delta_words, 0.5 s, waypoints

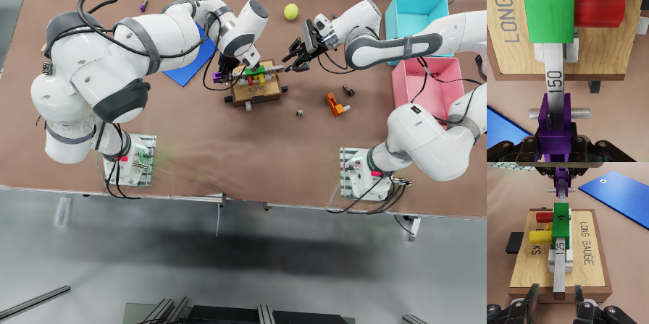R 183 897 616, -70 70 -11, -17 -1 99, 41. L -92 910 563, -39 92 -7, 20 1 -98, 27. Camera 1035, 0 98 22, 100 0 0

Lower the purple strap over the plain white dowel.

R right 0 tipaway 0 close 1 L left 1 down 13 near 2 tipaway 0 close 27
